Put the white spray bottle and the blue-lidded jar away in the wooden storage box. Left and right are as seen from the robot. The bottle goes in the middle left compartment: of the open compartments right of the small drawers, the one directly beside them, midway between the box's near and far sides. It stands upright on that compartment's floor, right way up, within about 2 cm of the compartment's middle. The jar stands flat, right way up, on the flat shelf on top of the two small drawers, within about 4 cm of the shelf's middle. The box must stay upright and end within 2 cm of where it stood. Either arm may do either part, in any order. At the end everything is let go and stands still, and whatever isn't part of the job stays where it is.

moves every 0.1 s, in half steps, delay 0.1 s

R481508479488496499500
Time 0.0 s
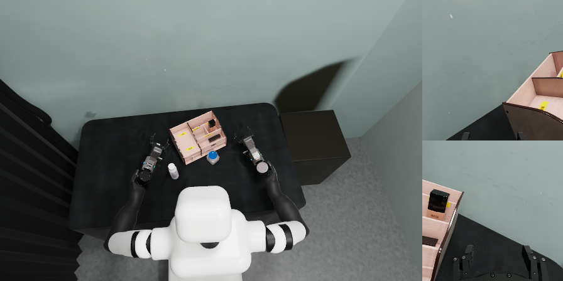C561 R538808437462506592586466538072e590788301 L428811427524509597588539474073e399787286

R464516458478492499500
R455516446474488499500
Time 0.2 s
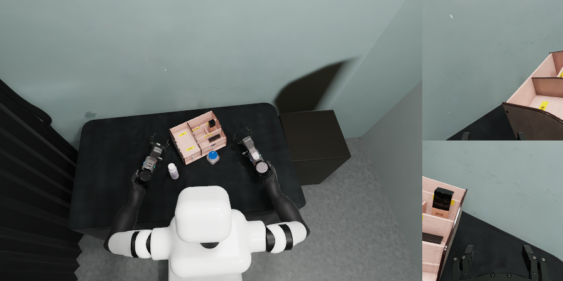C561 R535810433459514590585469543072e591788299 L428811427524509597588539474073e399787286

R453518444474488497500
R460512454478490497500
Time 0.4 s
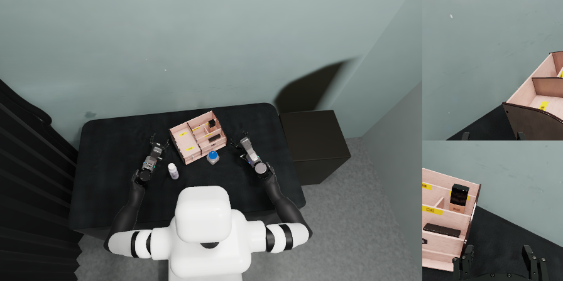C561 R530812428456523587583473549072e593787298 L428811427524509597588539474073e399787286

R456516452476490499500
R455518448474490499500
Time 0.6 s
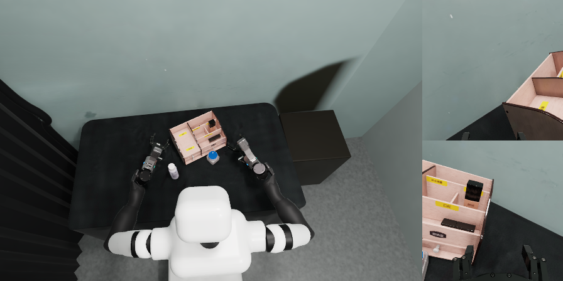C561 R527813424454529584581476553072e594787297 L428811427524509597588539474073e399787286

R458514452478490499500
R458514452478490497500
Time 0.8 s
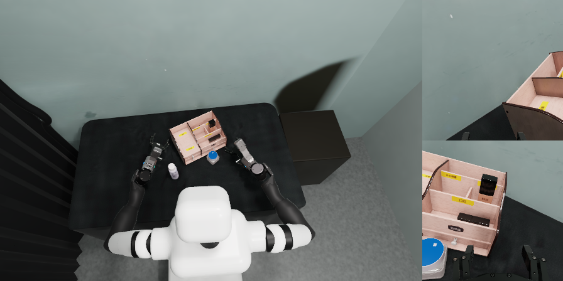C561 R523815419452536580580480557072e594786296 L428811427524509597588539474073e399787286

R455518446474488497500
R456512452478490499500
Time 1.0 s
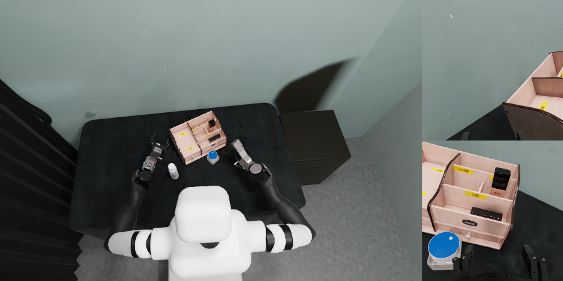C561 R517818412448546572576487563072e595786297 L428811427524509597588539474073e399787286

R466508462482492499500
R470508466482492499500
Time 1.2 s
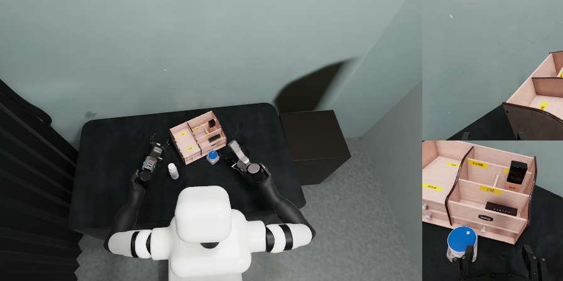C561 R515819409447550569575489565072e595786297 L428811427524509597588539474073e399787286

R471506473486494499500
R475504479490494500500
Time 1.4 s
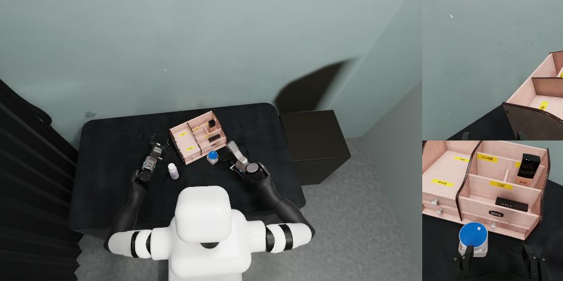C561 R512820406446555563573494568072e594786298 L428811427524509597588539474073e399787286

R479504479490496500500
R483502483492496500500
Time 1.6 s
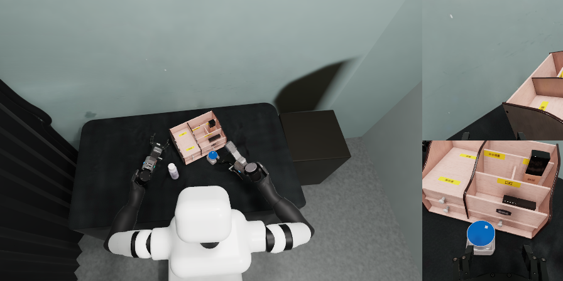C561 R510821404445558560572496569072e594786299 L428811427524509597588539474073e399787286

R486498491
R490500492496498500500
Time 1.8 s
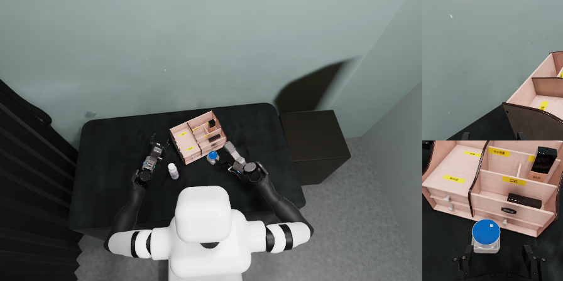C561 R509821403445559559572497570072e593786299 L428811427524509597588539474073e399787286

R489502489494498500500
R487502487494498502500
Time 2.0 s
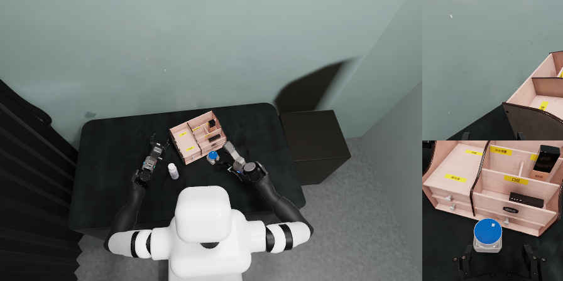C561 R509821402445560558571498570072e593786299 L428811427524509597588539474073e399787286

R487502487494498502500
R491502490
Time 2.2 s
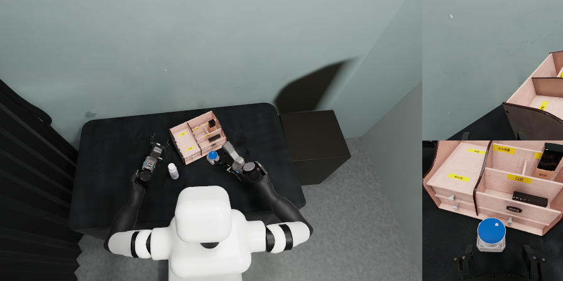C561 R507822401444561556571500570072e593787300 L428811427524509597588539474073e399787286

R492498496
R494498498
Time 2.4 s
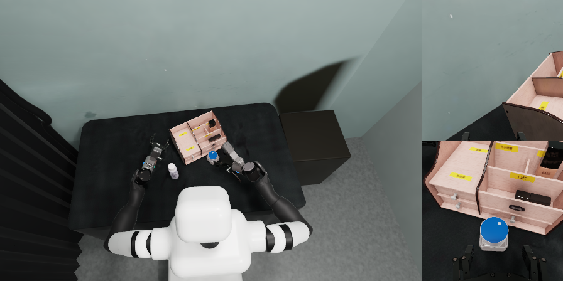C561 R507822400444561556571500571072e593787300 L428811427524509597588539474073e399787286

hold
hold
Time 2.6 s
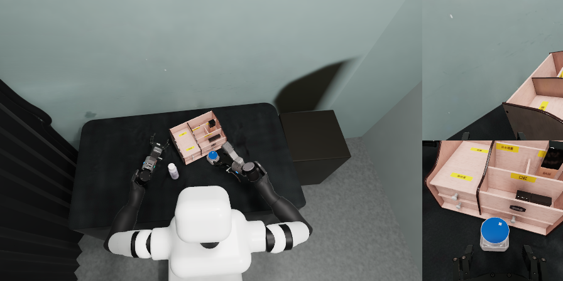C561 R507822400444561555571501571072e592787300 L428811427524509597588539474073e399787286

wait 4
R485516513
R473530525
R473532527
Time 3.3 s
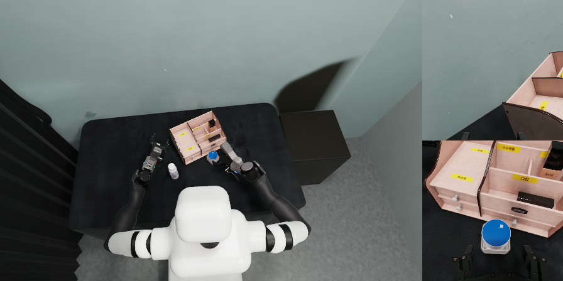C561 R504824402444561555571501571072e590788302 L428811427524509597588539474072e399787286

R479524523
R483520519
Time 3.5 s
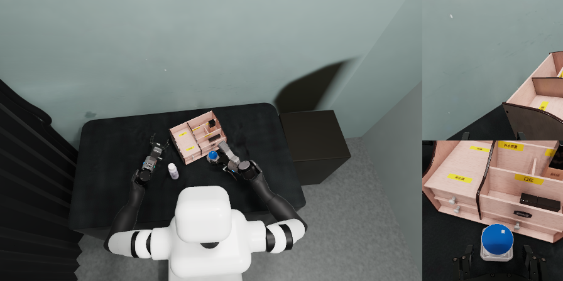C561 R502826404444561555571501571072e588789304 L428811427524509597588539474072e399787286

R485516513
R489514511
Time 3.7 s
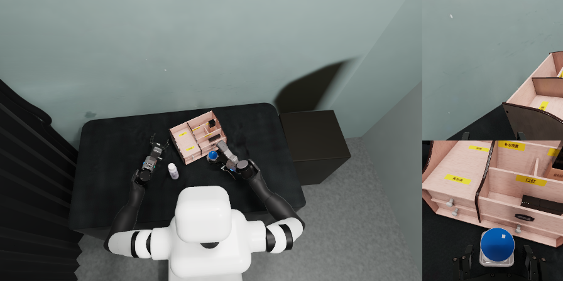C561 R500828406444561555571501571072e586789305 L428811427524509597588539474072e399787286

R492512510
R492512510
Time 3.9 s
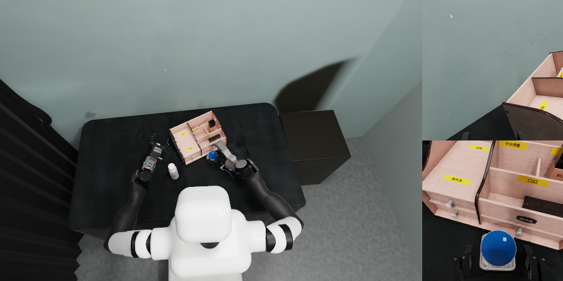C561 R499829407444561555571501571072e585790306 L428811427524509597588539474072e399787286

R492510508
R492510510
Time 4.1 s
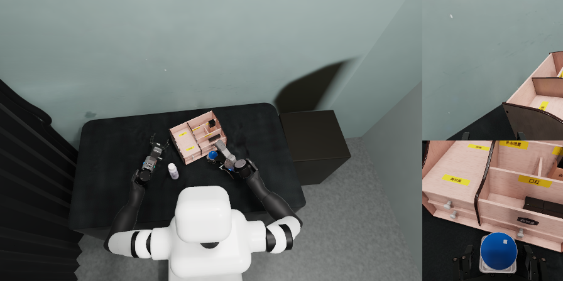C561 R498830408444561555571501571072e583790307 L428811427524509597588539474072e399787286

R494508508
R498506504
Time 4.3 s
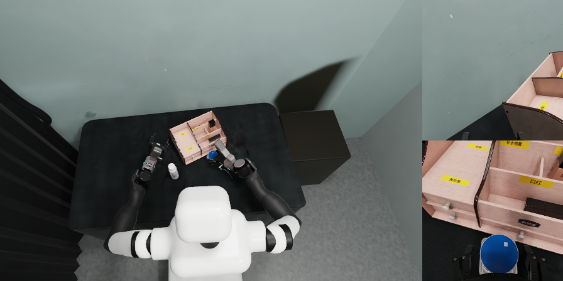C561 R497831408444561555571501571072e583790307 L428811427524509597588539474072e399787286

hold
hold
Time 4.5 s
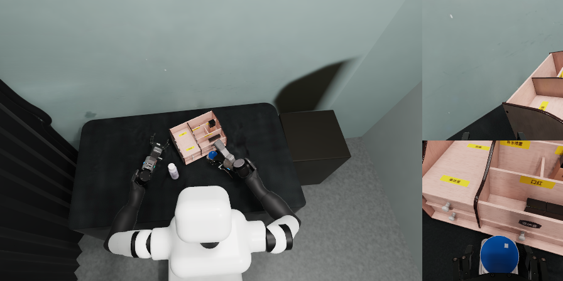C561 R497831408444561555571501571072e582790308 L428811427524509597588539474072e399787286

hold
R502502502500498498460
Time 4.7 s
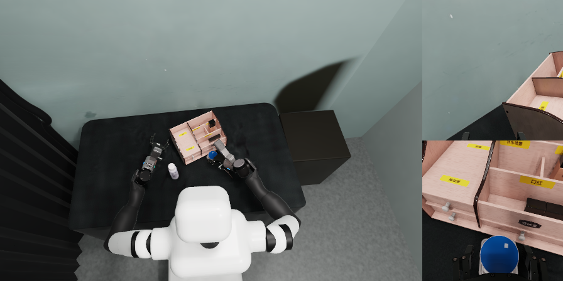C561 R497831408444561555571501571072e582790308 L428811427524509597588539474072e399787286

R500502500500500500460
R502500500500500500460
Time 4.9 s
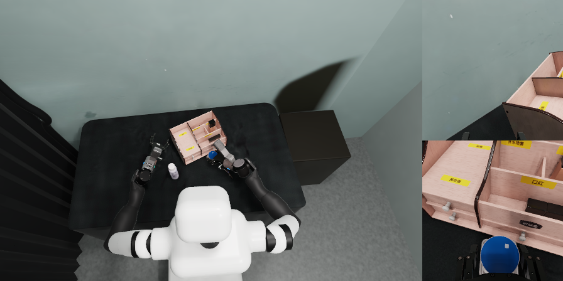C561 R497831409444561555570501571057e582790308 L428811427524509597588539474072e399787286

R502502500500500500460
R502502500500500500460
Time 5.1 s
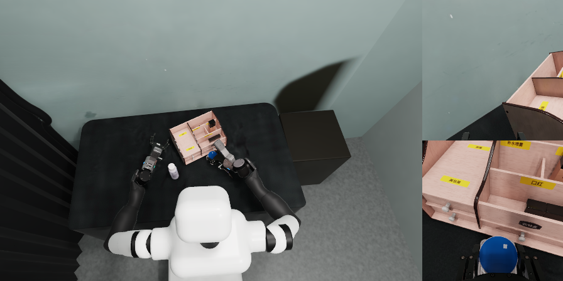C561 R497831409444561555570501571053e582790308 L428811427524509597588539474072e399787286

R502502500500500500460
R503474488 L493498476496500498500
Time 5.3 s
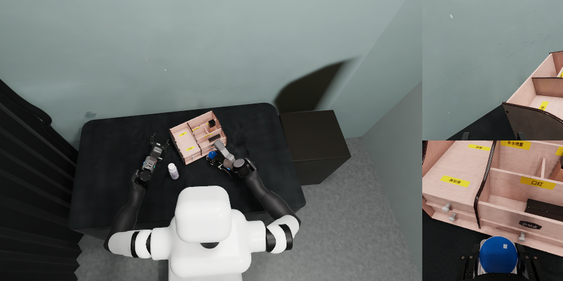C561 R497831409443561555570501571053e583790307 L428811427524509597588539474072e398787285

R501446476500498498490 L488496453492502496500
R497442482 L488500457494502498500
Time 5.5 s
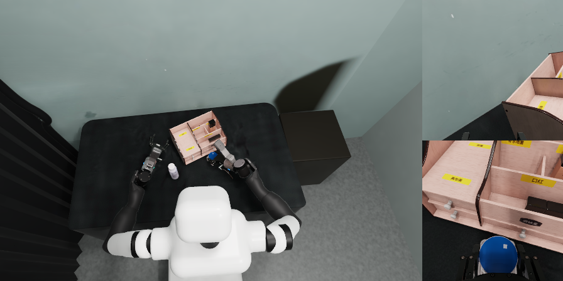C561 R497828406444563554570501571053e584790307 L427810422525511596589536473072e397786282

R487440489504498502490 L488500453492502498500
R481434487502498502490 L487498441490502496500
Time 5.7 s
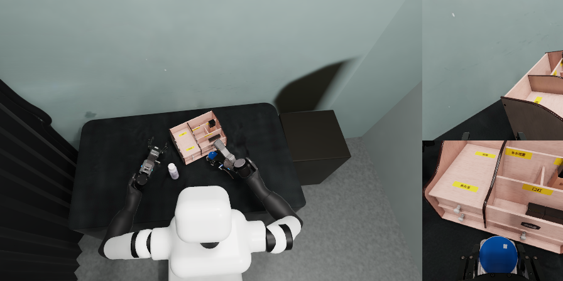C561 R497824405444563554570500572053e584789307 L426811419525512596589535472072e395784279

R475420487502496502490 L485496431490502496500
R478436493 L492500452492502498500
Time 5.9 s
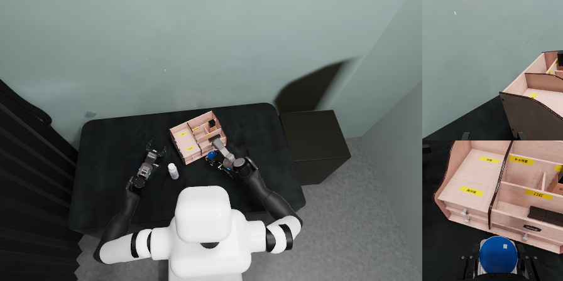C561 R495817402443563553569501573053e584789308 L424810412526515595590532470072e391781273

R466444504504496502490 L494502452490502498500
R451444510 L495498442488502495500
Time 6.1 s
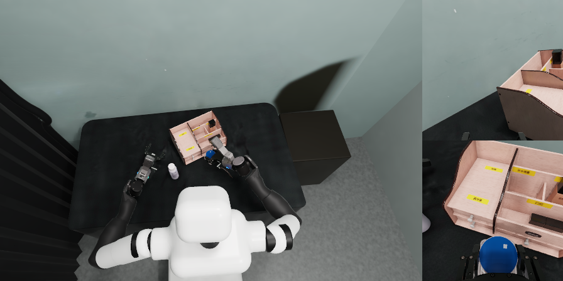C561 R493813402443563553568501573053e582789310 L424810407527518595590530469072e389778268

R439436511504496504490 L495500430488502495500
R456454508e480492535 L496500452492502496500
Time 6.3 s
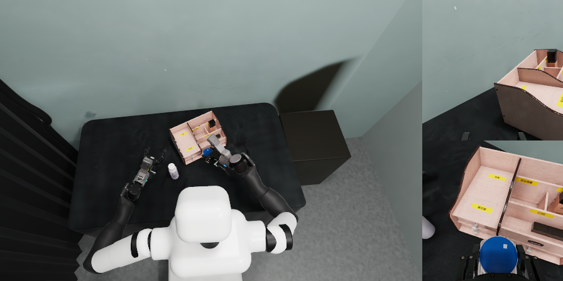C561 R487807403442562552567501574053e579789313 L423809401528521594591527467072e387774264

R453470518502496502490e478486543 L502502452490502496500
R444478531 L507500442486502493500
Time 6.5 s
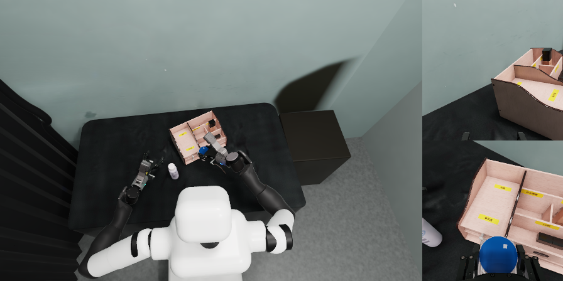C561 R484805404441562552567501575053e576789316 L423810397528523593591525466072e385771261

R430472535 L509502430484502493500
R451478524502496500490 L506502450490502498500
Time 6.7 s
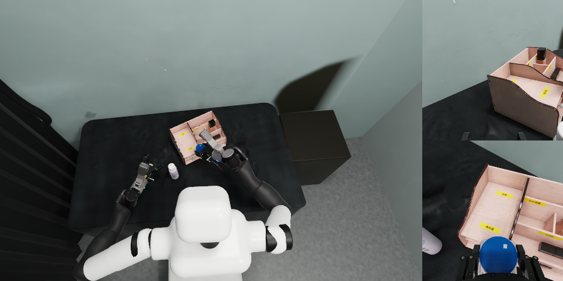C561 R479803407441562551566501575053e573788321 L424809391530527592591520465072e383767258

R452488530e474478541 L516504455490504498500
R446498541 L525502447486502493500
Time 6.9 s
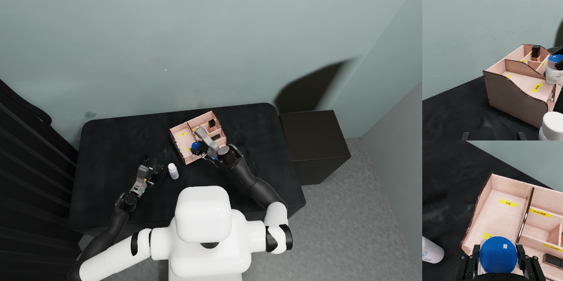C561 R474802409440562551565501576053e568786325 L425809387531529590591518463072e382763254

R436496545502496502490 L531504439482502491500
R452494532 L524504457488504493500
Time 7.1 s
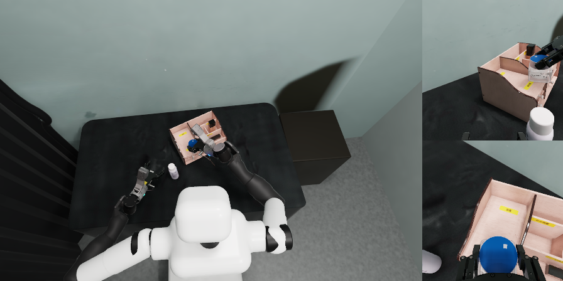C561 R467803414440562550564501576053e564784329 L428810380533534588592512462072e381758251

R473494521 L530504469490504496500
R479496513 L537504472490502496500
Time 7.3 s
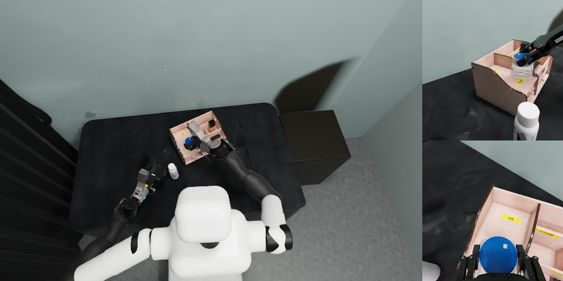C561 R465803416440562550564501577053e562783331 L430810377534536587591510460072e381756250

R481494511e497486516 L537502476490502496500
R484494509e499484516 L531502479492502496500
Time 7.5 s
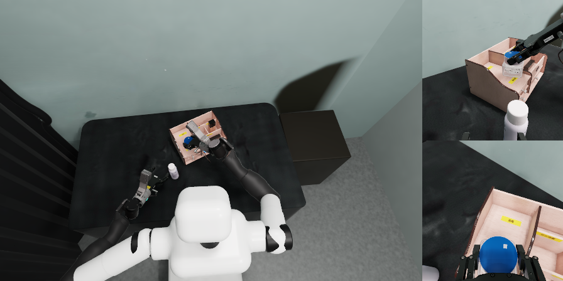C561 R463804417439562549564502577053e561781333 L434811374535539585591506459072e381756249

R492494510 L525500483494502496500
R494496508 L521502485494500498500
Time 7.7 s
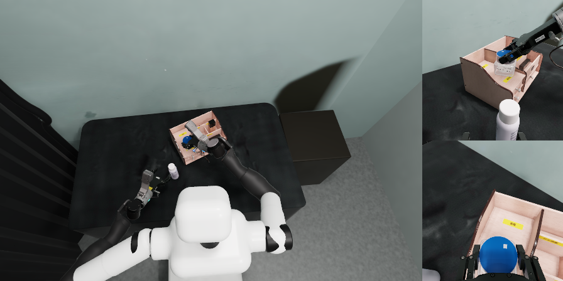C561 R462804418439562550564501577053e561780334 L437811372537541584591504458072e381755249

R494494506 L512502491
R492492504 L514502495498500498500
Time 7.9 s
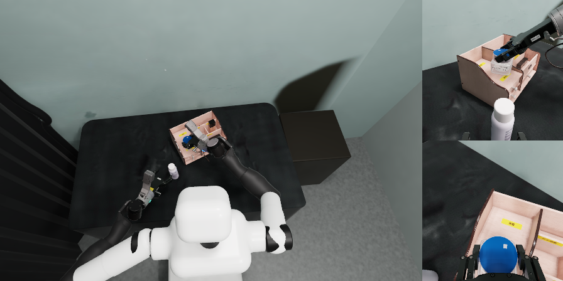C561 R462804419440562550564501577053e561780334 L438811372536542583591503459072e381755249

R494490502 L514502495496500498500
R492490500 L514500497
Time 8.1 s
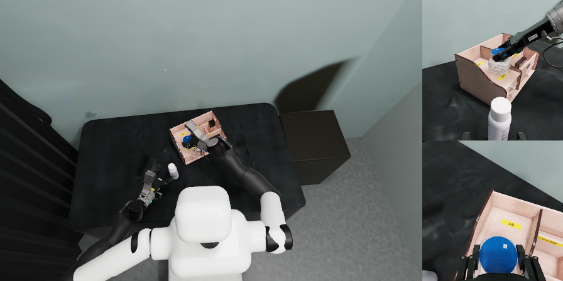C561 R462804419440562550564501577053e561780334 L439811371536542583591502459072e381756249

R492490500 L516498497498502498500
R494490500e508490508 L512500497
